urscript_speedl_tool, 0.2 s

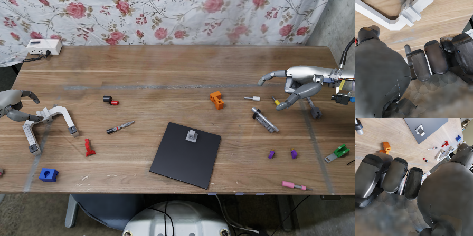R 280 604 464, -66 68 -32, 23 -23 -95, 95, tips -64 -101 238, -68 -215 238, -18 -133 139, 0 -134 138, 15 -145 126. L -492 742 512, 22 95 20, -46 -8 88, 59, tips -68 130 222, -71 202 222, -27 150 121, -12 153 121, 8 162 108. Camera 866, 0 84 55, 100 0 0

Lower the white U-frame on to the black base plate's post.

speedl(in_tool([0.000, 0.000, 0.000, 0.00, 0.00, 0.00]), a=5) # right
rq_move(0) # right
set_thumb([0.000, 0.000, 0.000]) # right
set_index([0.000, 0.000, 0.000]) # right
set_middle([0.000, 0.000, 0.000]) # right
set_ring([0.000, 0.000, 0.000]) # right
set_little([0.000, 0.000, 0.000]) # right
speedl(in_tool([0.041, 0.038, 0.025, -0.20, 0.07, -0.08]), a=5) # left
rq_move(90) # left
set_thumb([0.000, 0.000, 0.000]) # left
set_index([0.000, 0.000, 0.000]) # left
set_middle([0.000, 0.000, 0.000]) # left
set_ring([0.000, 0.000, 0.000]) # left
set_little([0.000, 0.000, 0.000]) # left
